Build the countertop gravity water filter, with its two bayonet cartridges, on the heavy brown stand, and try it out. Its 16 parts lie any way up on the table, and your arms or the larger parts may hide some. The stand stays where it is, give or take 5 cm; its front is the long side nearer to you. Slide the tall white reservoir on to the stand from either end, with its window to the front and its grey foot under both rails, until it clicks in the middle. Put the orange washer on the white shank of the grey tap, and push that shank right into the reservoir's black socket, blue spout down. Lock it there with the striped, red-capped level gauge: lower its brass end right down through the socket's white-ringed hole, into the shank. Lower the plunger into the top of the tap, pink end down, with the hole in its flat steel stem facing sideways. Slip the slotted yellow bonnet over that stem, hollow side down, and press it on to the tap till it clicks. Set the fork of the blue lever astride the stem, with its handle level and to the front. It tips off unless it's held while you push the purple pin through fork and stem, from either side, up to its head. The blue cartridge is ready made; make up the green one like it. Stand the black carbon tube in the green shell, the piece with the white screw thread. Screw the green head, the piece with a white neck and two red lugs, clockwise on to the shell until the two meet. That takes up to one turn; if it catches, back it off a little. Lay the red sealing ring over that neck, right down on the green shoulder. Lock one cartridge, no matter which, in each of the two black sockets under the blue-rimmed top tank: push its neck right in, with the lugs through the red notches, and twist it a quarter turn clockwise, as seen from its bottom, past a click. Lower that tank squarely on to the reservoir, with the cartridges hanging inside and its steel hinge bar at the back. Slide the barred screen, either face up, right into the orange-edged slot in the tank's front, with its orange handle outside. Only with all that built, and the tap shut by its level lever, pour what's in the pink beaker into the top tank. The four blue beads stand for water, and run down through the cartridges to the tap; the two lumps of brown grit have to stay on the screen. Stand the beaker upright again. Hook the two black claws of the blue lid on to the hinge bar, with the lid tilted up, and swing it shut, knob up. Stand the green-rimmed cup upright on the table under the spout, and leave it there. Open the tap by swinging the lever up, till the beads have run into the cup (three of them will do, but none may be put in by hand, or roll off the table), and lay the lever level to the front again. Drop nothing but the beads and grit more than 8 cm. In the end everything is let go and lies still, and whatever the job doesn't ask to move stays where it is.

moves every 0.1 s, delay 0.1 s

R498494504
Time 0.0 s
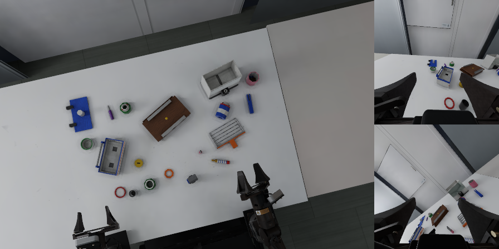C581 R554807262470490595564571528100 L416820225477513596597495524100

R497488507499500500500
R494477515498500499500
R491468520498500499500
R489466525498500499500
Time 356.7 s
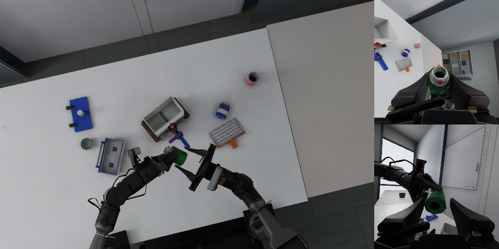C581 R495780270413470539544490589061 L492778274577527558536407496045

L501500499494499495490
L501500499494499495490
R506503497 L501500499494499495490
R512505494 L501501499494499495490
R517506493 L501501499494499495490
R518504492 L501500499494499495490
R512501494 L502501499493499495490
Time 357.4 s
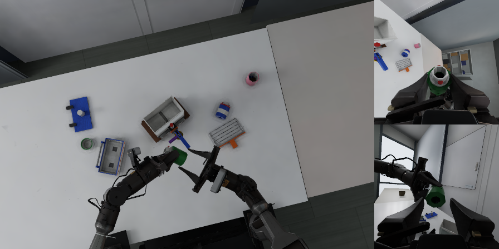C581 R499782268413472540544489589061 L492778274577527558536407496045

R506498496 L502501499493499495490
R502497498 L496499501493499495490
R502497499 L491497504493499495490
R500503498498497499500 L482500504496492497490
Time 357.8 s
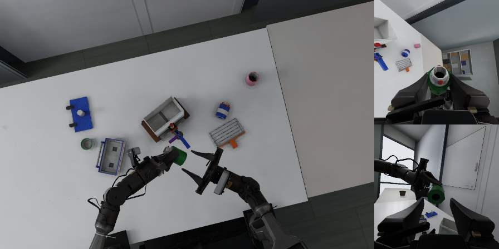C581 R501783267413472540544488589061 L491777274576527559536407496045

R499509496497495496500 L475506504499485499490
R496522493495494492500 L474518500499483501490
R493533491495493490500 L476526497499483502490
R492541491494493488500 L480531494498485503490
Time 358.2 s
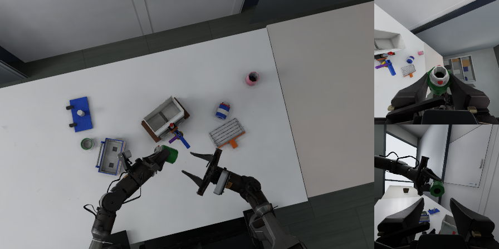C581 R500787265409478536539488591061 L483779275567527569540408497045

R494531495495496492500 L488523495497489500490
R494532495495496493500 L488525493497490501490
R493536495495496492500 L488530490497490503490
R491543492495495490500 L486537487497489504490
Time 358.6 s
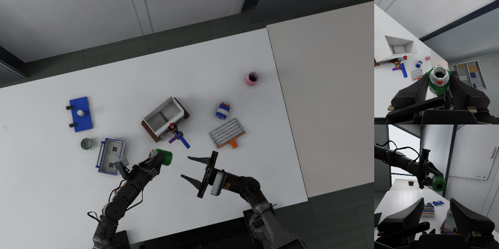C581 R499797263406489532533489594061 L479787272557530577547412499045

R493532492496495493500 L489529491497491502490
R492532492496495493500 L489530491497491503490
R491535491496495492500 L489533489497491504490
R490541489496494491500 L488539486497491506490
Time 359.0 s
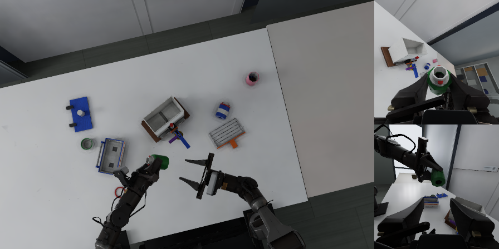C581 R496809260404500528527490596061 L475796269548534581555417502045

R493532492497496493500 L490530490497493503490
R493533492497496493500 L490530490498494504490
R492536491496495492500 L490532488499494505490
R490542489495494491500 L490539485498494507490
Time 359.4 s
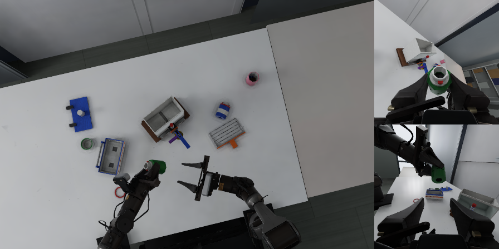C581 R494820257403509522521491597061 L472806265539538584565424505045

R493532492496496493500 L492529489498494504490
R493533491497496493500 L492527490498495505490
R492537491497496492500 L491529490499495506490
R491543490496495491500 L490535488498495508490
